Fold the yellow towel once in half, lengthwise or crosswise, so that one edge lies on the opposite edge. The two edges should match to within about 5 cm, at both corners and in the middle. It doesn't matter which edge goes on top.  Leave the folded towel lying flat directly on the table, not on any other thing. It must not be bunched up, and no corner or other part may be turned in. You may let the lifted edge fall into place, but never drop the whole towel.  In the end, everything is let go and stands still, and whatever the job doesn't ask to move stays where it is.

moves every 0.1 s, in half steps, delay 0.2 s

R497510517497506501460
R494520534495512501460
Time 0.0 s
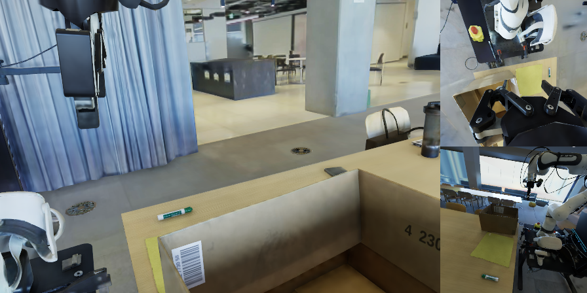C520 R460522340484597517476479595089e353459309

R488538567492524502460
R484554593490532501460
R479574613486540501468
R476590621485546502477
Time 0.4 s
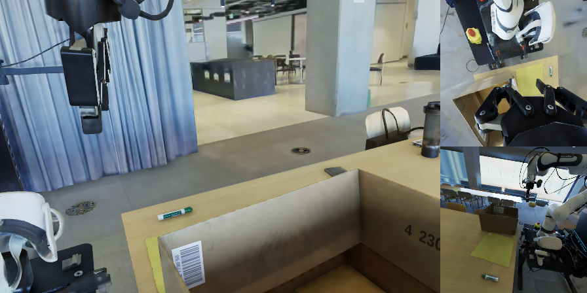C520 R459526346484598515484482597057e353459310

R475602623482550503486
R477610619482552503500
R479616613482552503500
R481622610484554504500
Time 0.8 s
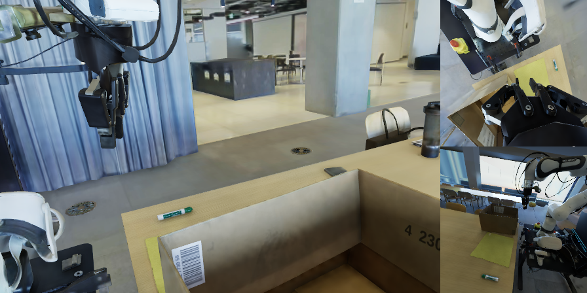C520 R455540365486599509507491599034e354457315

R481628601482554506500
R484634596484554507500
R486640589484552507500
R486646585484552507500
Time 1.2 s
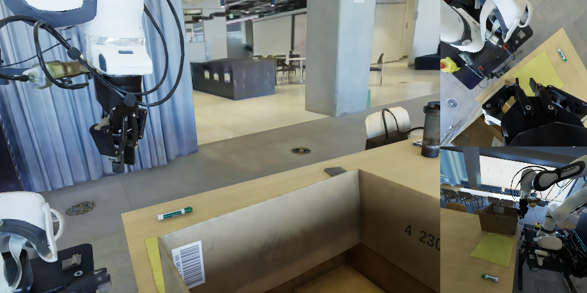C520 R452558380487599504533501594034e361453322

R487652576483552509500
R488658570483554509500
R491662562485554510500
R496666553484554511500
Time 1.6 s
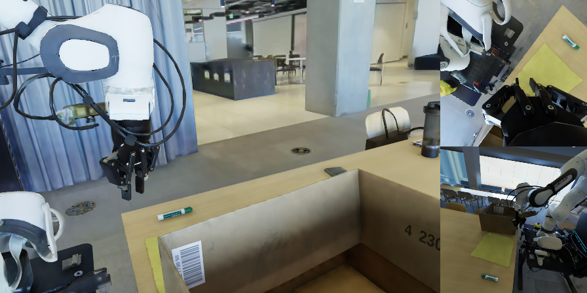C520 R449577389487599499553508584034e376449331

R501668549484554511500
R503670549486554512500
R503664546488552512500
R501658540488548512500
